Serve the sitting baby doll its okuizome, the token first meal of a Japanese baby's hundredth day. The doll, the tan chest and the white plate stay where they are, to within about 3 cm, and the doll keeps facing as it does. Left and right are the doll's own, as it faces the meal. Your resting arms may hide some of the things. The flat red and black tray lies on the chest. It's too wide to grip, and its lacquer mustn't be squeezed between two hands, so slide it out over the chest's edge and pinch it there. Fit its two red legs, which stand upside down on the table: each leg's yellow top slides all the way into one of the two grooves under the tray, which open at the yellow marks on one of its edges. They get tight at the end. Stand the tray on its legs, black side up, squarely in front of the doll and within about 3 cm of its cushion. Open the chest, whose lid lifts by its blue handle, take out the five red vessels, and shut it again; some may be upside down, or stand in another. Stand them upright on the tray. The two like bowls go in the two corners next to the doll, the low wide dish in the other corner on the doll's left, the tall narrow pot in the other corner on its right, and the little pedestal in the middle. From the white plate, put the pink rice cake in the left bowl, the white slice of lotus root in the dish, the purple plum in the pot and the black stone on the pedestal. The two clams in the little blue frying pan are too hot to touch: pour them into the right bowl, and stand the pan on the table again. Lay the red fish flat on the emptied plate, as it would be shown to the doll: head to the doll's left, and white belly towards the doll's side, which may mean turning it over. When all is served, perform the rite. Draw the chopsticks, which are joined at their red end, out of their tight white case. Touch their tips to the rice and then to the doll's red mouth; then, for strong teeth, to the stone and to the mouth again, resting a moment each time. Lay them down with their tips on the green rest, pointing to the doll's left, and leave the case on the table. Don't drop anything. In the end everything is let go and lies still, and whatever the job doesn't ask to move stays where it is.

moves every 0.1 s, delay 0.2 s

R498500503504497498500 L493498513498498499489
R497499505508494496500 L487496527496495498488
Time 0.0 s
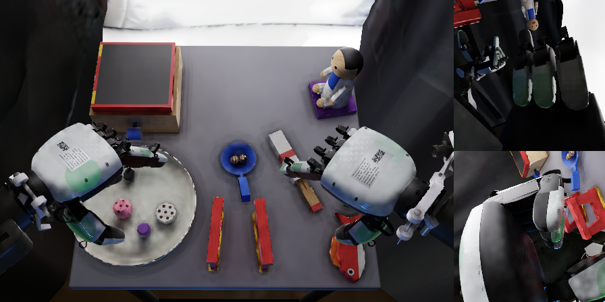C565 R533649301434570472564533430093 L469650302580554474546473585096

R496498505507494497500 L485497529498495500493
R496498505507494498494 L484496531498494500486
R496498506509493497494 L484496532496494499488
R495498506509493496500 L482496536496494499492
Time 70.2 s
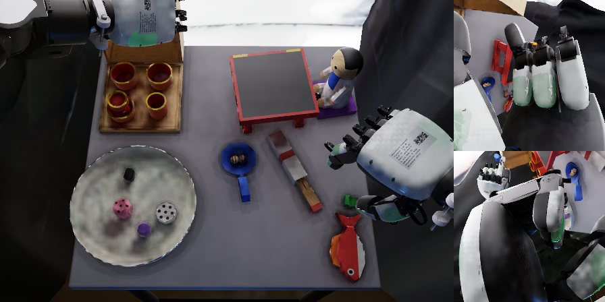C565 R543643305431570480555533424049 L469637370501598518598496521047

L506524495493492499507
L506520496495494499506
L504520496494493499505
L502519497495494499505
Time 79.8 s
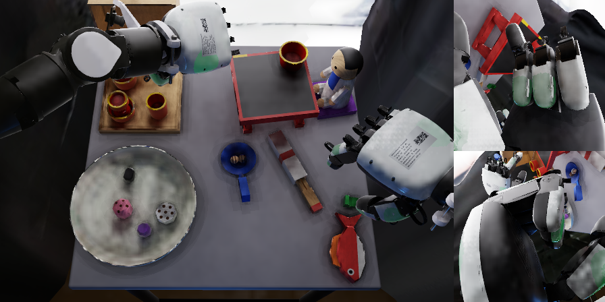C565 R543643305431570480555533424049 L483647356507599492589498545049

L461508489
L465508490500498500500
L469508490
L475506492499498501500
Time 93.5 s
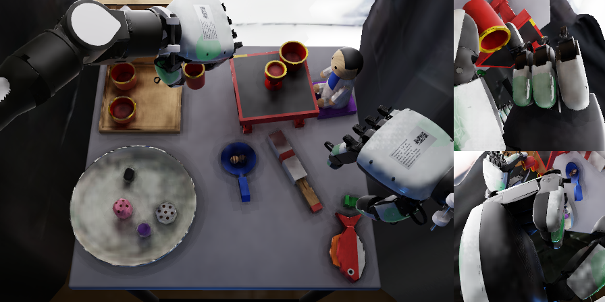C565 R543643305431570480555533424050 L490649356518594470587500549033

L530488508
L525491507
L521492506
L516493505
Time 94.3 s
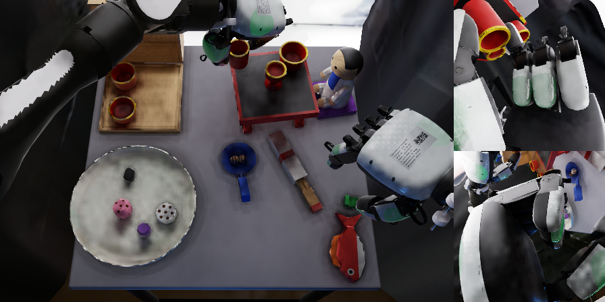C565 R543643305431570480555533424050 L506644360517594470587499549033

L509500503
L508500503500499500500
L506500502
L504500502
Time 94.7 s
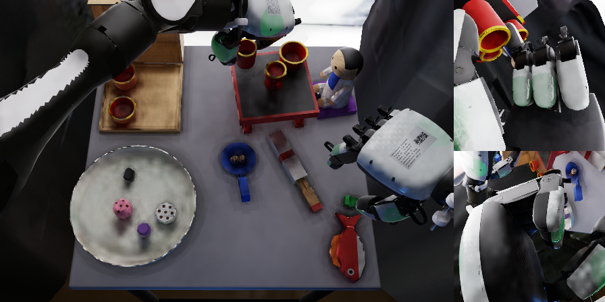C565 R543643305431570480555533424050 L509644361517594471587500550033

L502499502
L500499501
hold
hold
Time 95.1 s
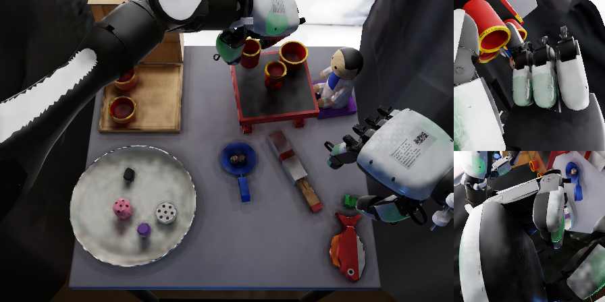C565 R543643305431570480555533424050 L510644361517594471587500550033

L500503501
L500506500
L500508500
L501508500
L501507500499500500500
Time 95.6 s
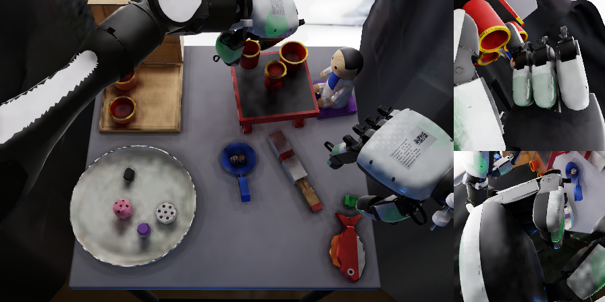C565 R543643305431570480555533424050 L510646362517594471587500550033

L501507500
L501504500499500500521
L500502499499500500521
L500501499500500500512
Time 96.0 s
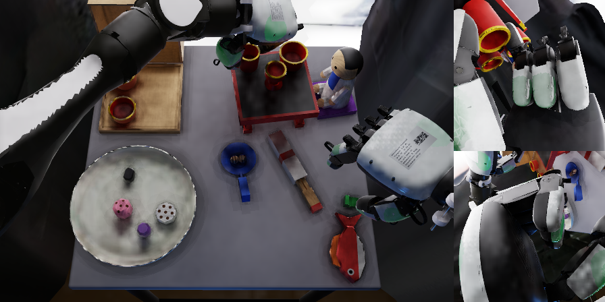C565 R543643305431570480555533424050 L510648362517594471587500550033

L501501499500500500509
L500501499500500500506
L500500500500500500505
L500500500500500500505
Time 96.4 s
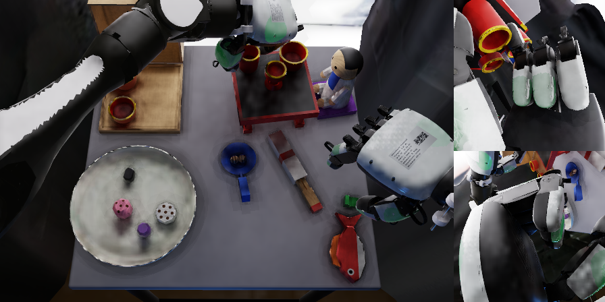C565 R543643305431570480555533424050 L510649362516594470587501550041

L500500500500500500505
hold
L500488500
L499476500
L494472501502500499505
L486474503503498498505
L472488500501496499508
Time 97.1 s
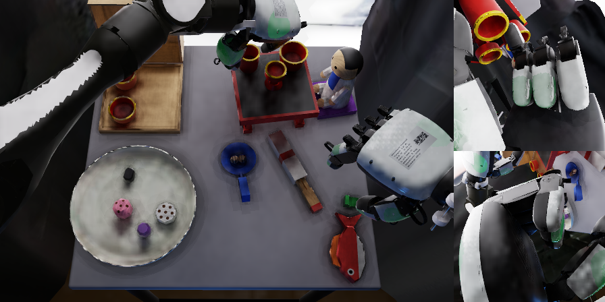C565 R543643305431570480555533424050 L511644361517594469587501550042

L461498497501495500508
L462502497501496500507
L462506495501496500509
L461509494500495500508
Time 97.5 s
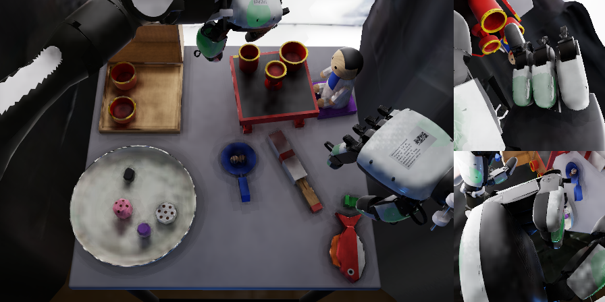C565 R543643305431570480555533424050 L502640360519594471585499553045

L463511492500496500507
L462513492500495500508
L462513491500495499508
L463513491500496500507
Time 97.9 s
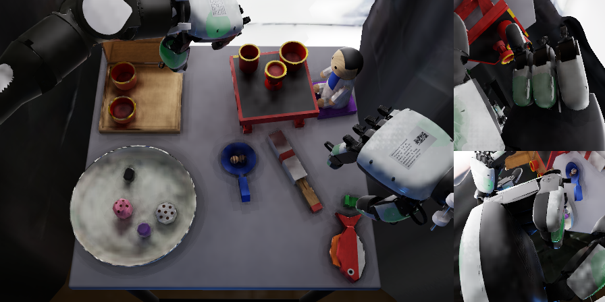C565 R543643305431570480555533424050 L489643358521594473582498557050

L463514490499495500507
L463515489500495500507
L464515489500495500506
L466516489499495500505
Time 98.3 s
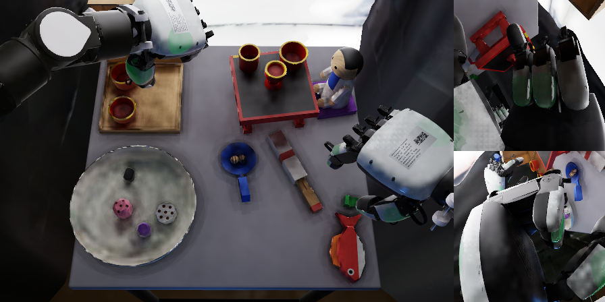C565 R543643305431570480555533424050 L476648355522594475579498561053

L469515491499495501505
L474514491498495501500
L480511493499496500500
L487507495
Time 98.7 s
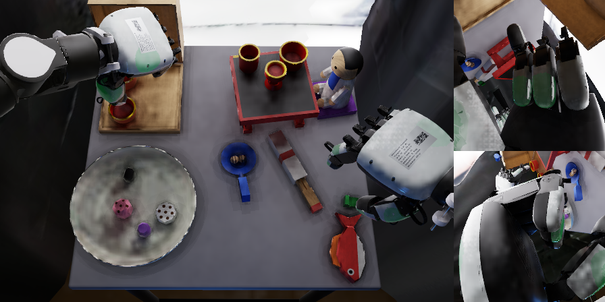C565 R543643305431570480555533424050 L464654352523594475575499566055

L491507496
L493508497499498501500
L494508497
L494507498
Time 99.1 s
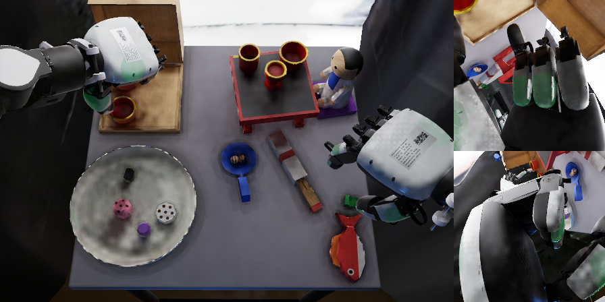C565 R543643305431570480555533424050 L459657350524594475573499568055

L495506498500499500500
L494506498
L494506498500498500500
L496505498
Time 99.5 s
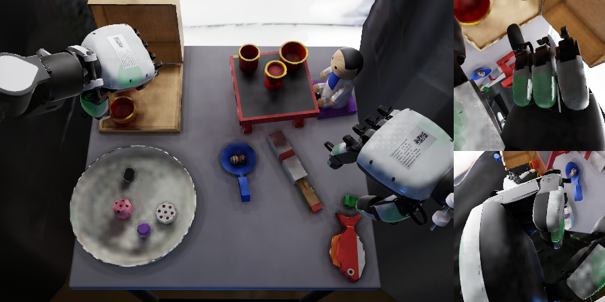C565 R543643305431570480555533424050 L457660349523594475573500569055

L498503499
hold
hold
hold
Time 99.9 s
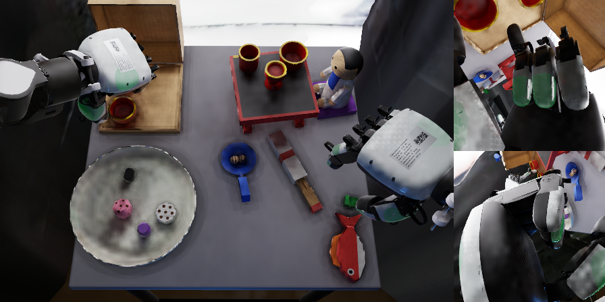C565 R543643305431570480555533424050 L456662349523594476572500570055

L500505500
L500510500
L500511500
L501508500
L502506500
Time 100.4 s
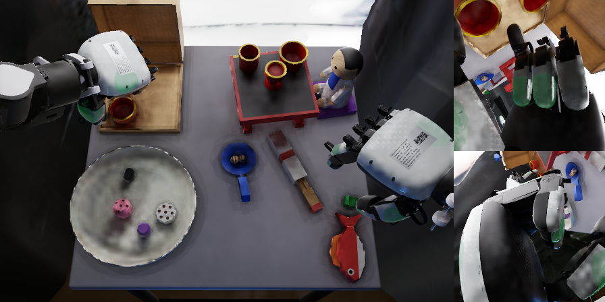C565 R543643305431570480555533424050 L455664349523594476572500570055

L501507500
L500508500
L500508500
L500506500
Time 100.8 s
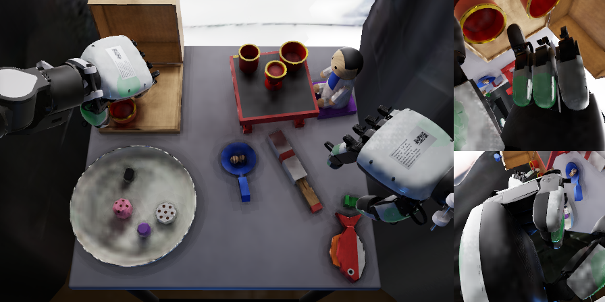C565 R543643305431570480555533424050 L456666349523594476572500570055

L500504500499499500477
L500502500500499500477
L500501501500500501485
L500501500500500500494
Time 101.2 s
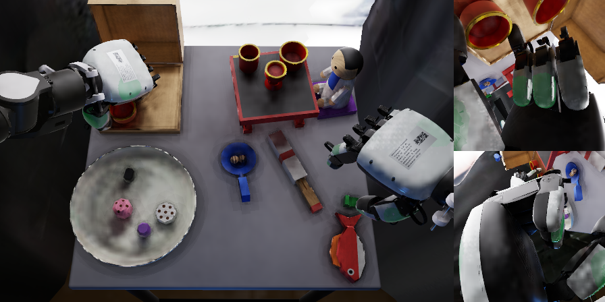C565 R543643305431570480555533424050 L456668349524594476571500570049

L500500501500500500494
L501501499499500500494
L500500500500501501504
hold
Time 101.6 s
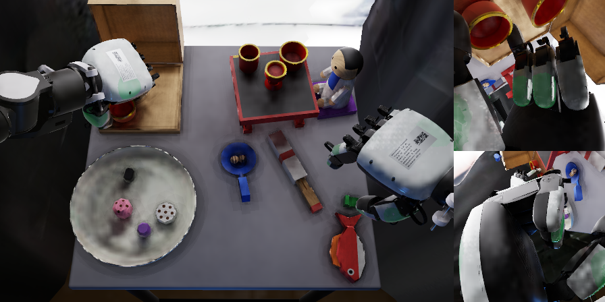C565 R543643305431570480555533424050 L456668349524594476570500571046

L502488500501502499500
L505477499501504499500
L521470499501511498500
L531469501502517499500
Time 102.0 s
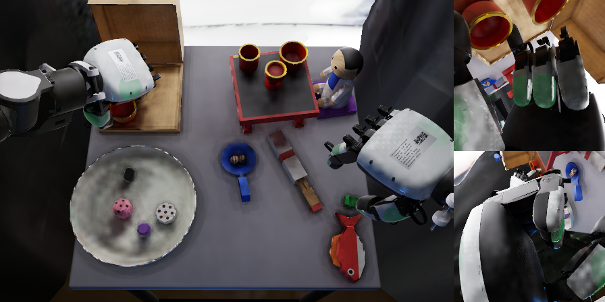C565 R543643305431570480555533424050 L457667348523594475572501569046

L538475499502517499500
L540482498501515499500
L539485497500514499500
L526490498500509499500
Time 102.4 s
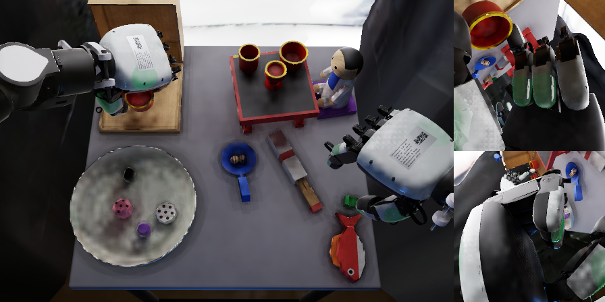C565 R543643305431570480555533424050 L467657348519594472584499555046

L525490499500508499500
L530489498500510500500
L535486499500512500500
L527489499500508500500
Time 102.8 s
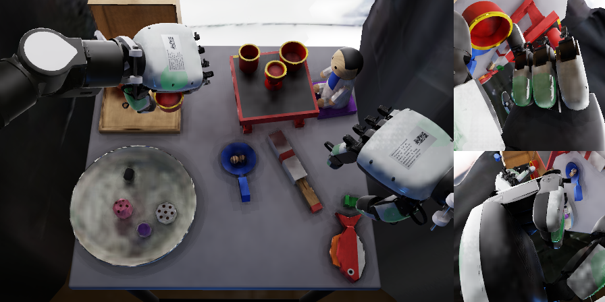C565 R543643305431570480555533424050 L479653346516594469591498542046

L529491497500509500500
L532490498500511500500
L536488498500512500500
L526490499500508500500
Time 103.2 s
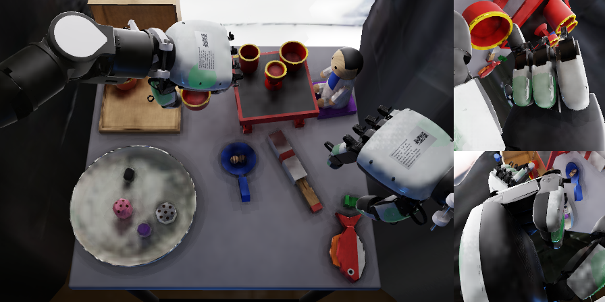C565 R543643305431570480555533424050 L490650345512594467596499529046

L526493498500508500500
L526494499500509501500
L525494500501508501500
L522494500501507500500
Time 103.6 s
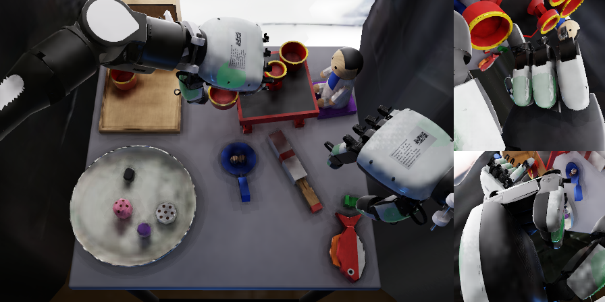C565 R543643305431570480555533424050 L501647343507594465599499517046

L519495499500506500500
L511497500499503501500
L508499501500503501500
L507502501500503501500
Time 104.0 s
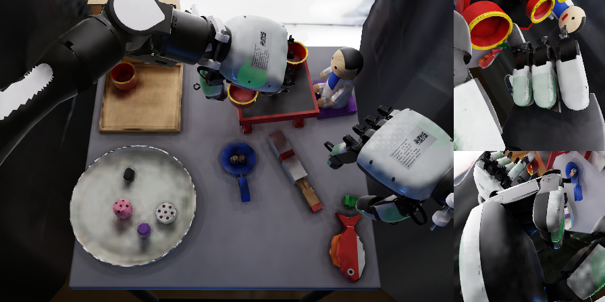C565 R543643305431570480555533424050 L508645343503594466600499508046

L507503501500503500500
L507503501500503500500
L506504501499503501500
L506504501499503501500
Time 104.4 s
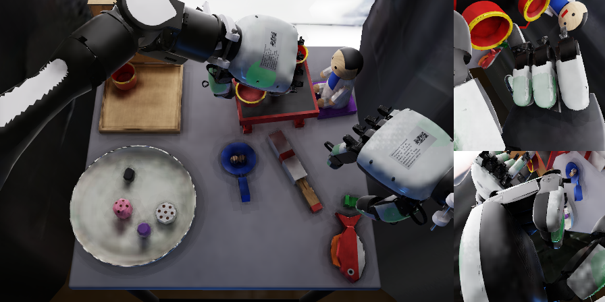C565 R543643305431570480555533424050 L511646344501594466600500504046

L505502501
L503500500
hold
hold
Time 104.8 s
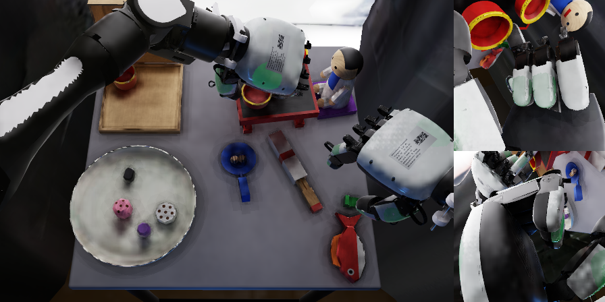C565 R543643305431570480555533424050 L513647344500594466600501500046

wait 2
L499503501
L498507500
L499508500
L499509499
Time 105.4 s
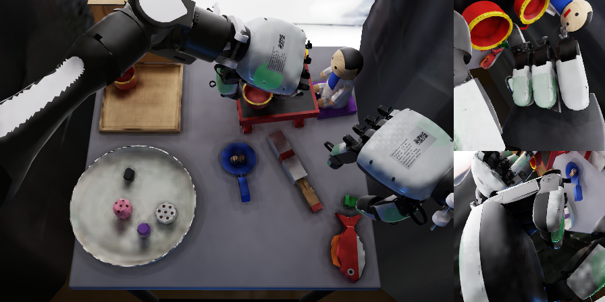C565 R543643305431570480555533424050 L513648344500594466600501500046

L500508500
L500505500
L500503500500500499520
L500501500500500499520
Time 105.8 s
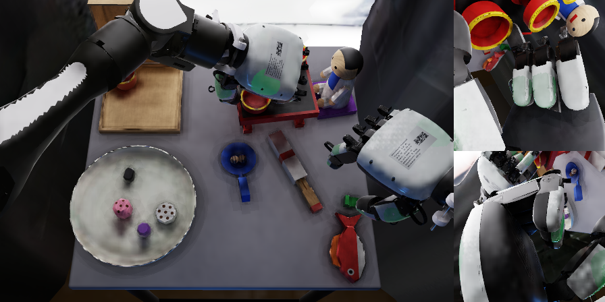C565 R543643305431570480555533424050 L513651344499594465600501500046

L499501500500499500512
L499501500500499500509
L500500501500500500507
L500501499500500500505
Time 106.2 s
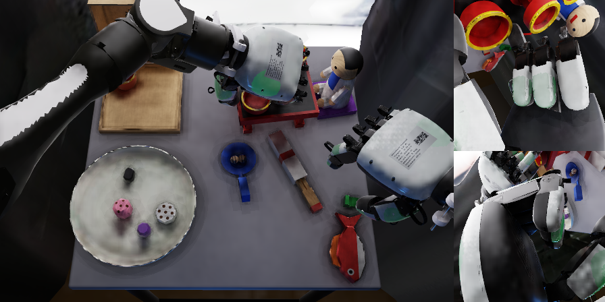C565 R543643305431570480555533424050 L513651344500594466600500500053

L500500500500500500505
hold
L500488500
L499476500
L492473502502500499496
L484477504504499499500
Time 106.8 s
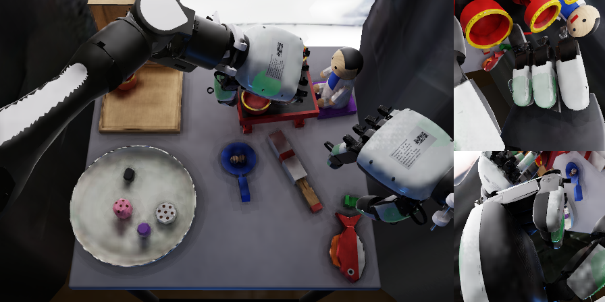C565 R543643305431570480555533424050 L513650343500594465600501500055

L471491507504497500500
L463500511505496501500
L462504512504495501500
L462506512503495501500
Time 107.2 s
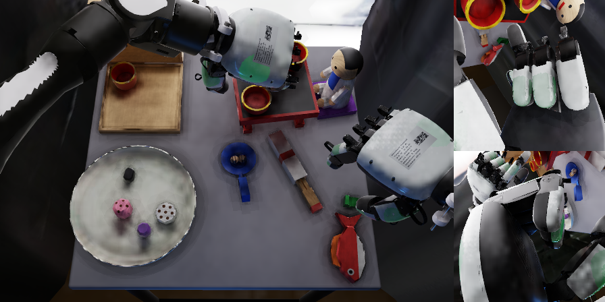C565 R543643305431570480555533424050 L507642345501595469600499501055

L463507513504495501500
L462507513504494500500
L475505508502496500500
L474506508502496501500
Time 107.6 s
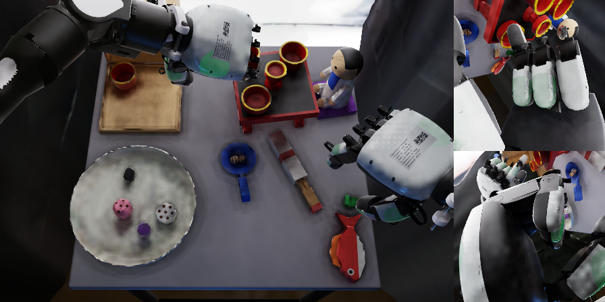C565 R543643305431570480555533424050 L494645350502597475600500507055

L470507511503496501500
L466509512503495501500
L462510513503494501500
L459510514503494501500
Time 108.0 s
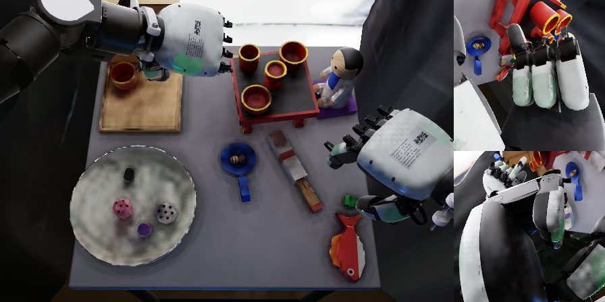C565 R543643305431570480555533424050 L484647354502598479599500511055

L461510512503495501500
L464511512503495501500
L468512510503495501500
L473511508503496501500
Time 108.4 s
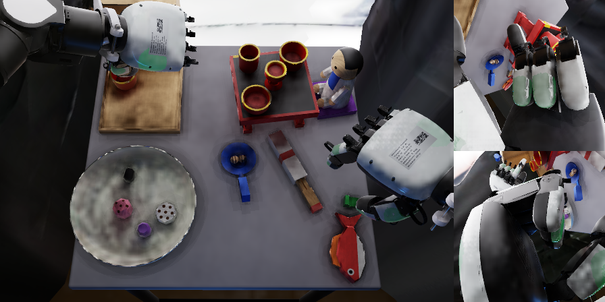C565 R543643305431570480555533424050 L471651360502599485599501517055

L478508507502496500500
L485505505501497500500
L489506504
L492507503501499500500
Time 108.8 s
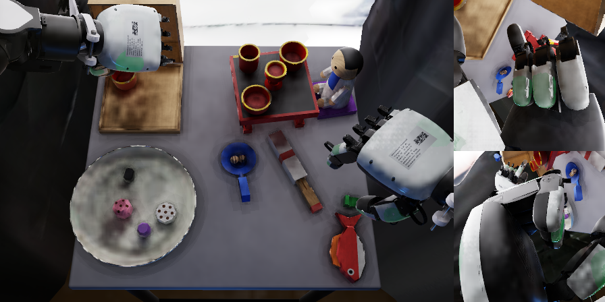C565 R543643305431570480555533424050 L461654363502599489598501522055

L493508503501498500500
L495507502
L496507502501499500500
L495506502
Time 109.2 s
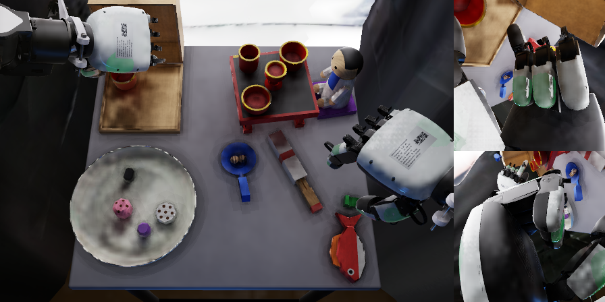C565 R543643305431570480555533424050 L458657364502599490597500524055

L495506502501499501500
L497505502
L499503501
hold
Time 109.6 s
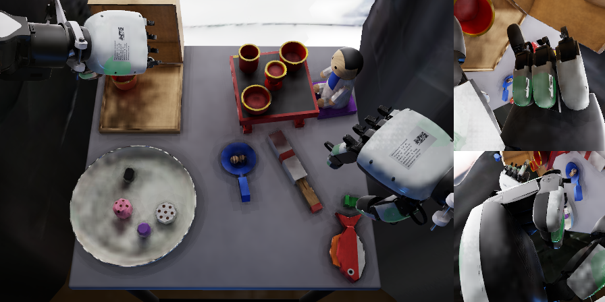C565 R543643305431570480555533424050 L456659365501600492597501524055

hold
hold
L500505501
L500510500
L500512499
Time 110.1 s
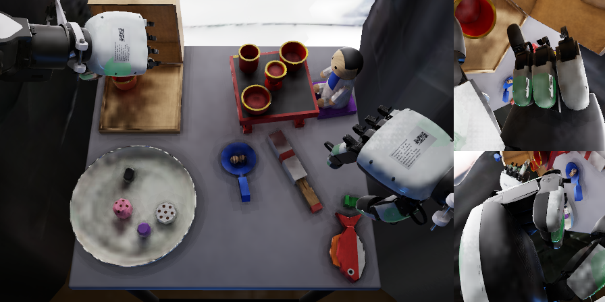C565 R543643305431570480555533424050 L456660365501600492597501525055

L501508499
L501506500
L501506500
L500508499
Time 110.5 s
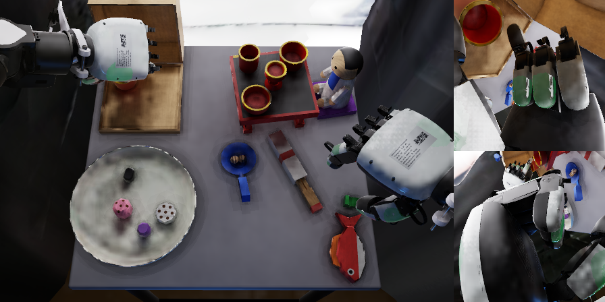C565 R543643305431570480555533424050 L456663365501600492597501525055

L500509499
L500507500
L501504500499500500479
L501501500500500499479
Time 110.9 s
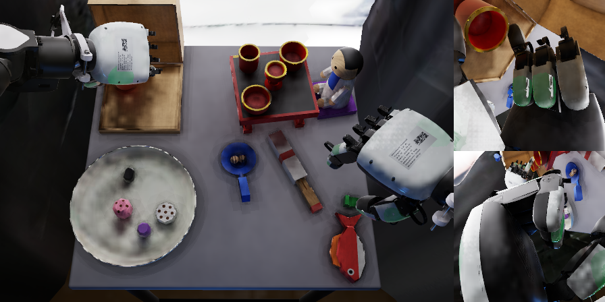C565 R543643305431570480555533424050 L455666365501600492597501525055

L501500500500500499486
L500501499499500500493
L500500499500500500493
L500500500500500500493
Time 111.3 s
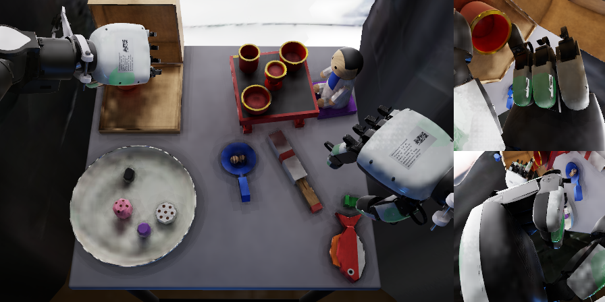C565 R543643305431570480555533424050 L456666366502600492597500525044

hold
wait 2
L503488499
L505475498
L524467494502503500490
